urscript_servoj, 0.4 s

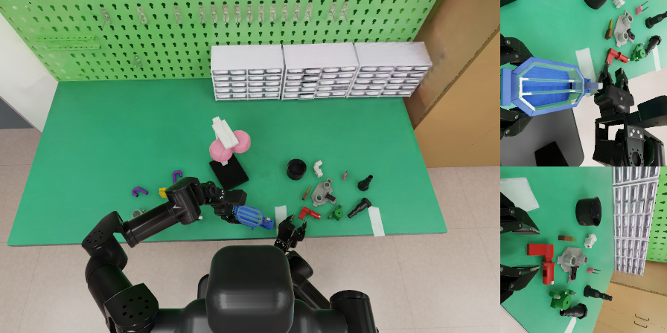R joints 11 -19 41 -99 -26 0 -73, 387 -199 37, 77 -52 -37, -52 -85 10, 44. L joints -49 43 -73 -105 16 34 -56, 391 36 109, -13 -56 -82, -97 23 0, 56. Camera 28 -7 1248, 45 0 -89, 0 -100 0
servoj([0.1952, -0.3257, 0.7077, -1.7263, -0.4477, 0.0045, -1.2713]) # right
rq_move(150) # right
servoj([-0.8560, 0.7538, -1.2755, -1.8348, 0.2764, 0.5897, -0.9776]) # left
rq_move(122) # left

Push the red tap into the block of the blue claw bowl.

servoj([0.1647, -0.3244, 0.6825, -1.6642, -0.4701, -0.0205, -1.2151]) # right
rq_move(151) # right
rq_move(152) # left
